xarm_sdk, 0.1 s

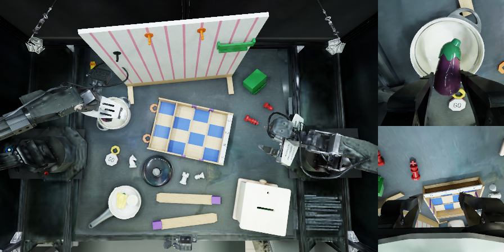R 55 -265 132, 15 54 -83, -92 37 8, 59. L 139 269 102, 3 -1 -100, -23 -97 1, 31. Camera 15 -2 855, 11 -1 -99, 0 -100 1
right.set_servo_cartesian([54.5, -265.4, 132.3, 174.4, 33.9, -115.0])
right.set_gripper_position(850)
left.set_servo_cartesian([138.5, 268.9, 101.6, 179.6, -2.0, -13.4])
left.set_gripper_position(452)

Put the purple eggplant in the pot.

right.set_servo_cartesian([54.5, -265.3, 132.4, 174.4, 33.9, -115.0])
left.set_servo_cartesian([139.0, 267.9, 83.9, 176.8, -5.6, -15.1])
left.set_gripper_position(0)
